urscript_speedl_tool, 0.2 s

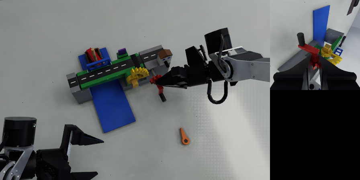R 75 552 280, -84 54 5, -54 -81 -23, 14. L -97 546 67, 78 60 16, 20 -49 85, 82. Camera 636, 0 91 42, 100 0 0

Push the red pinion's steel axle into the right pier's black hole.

speedl(in_tool([-0.006, -0.003, 0.003, 0.02, 0.08, 0.09]), a=5) # right
rq_move(255) # right
speedl(in_tool([0.000, 0.000, 0.000, 0.00, 0.00, 0.00]), a=5) # left
rq_move(14) # left
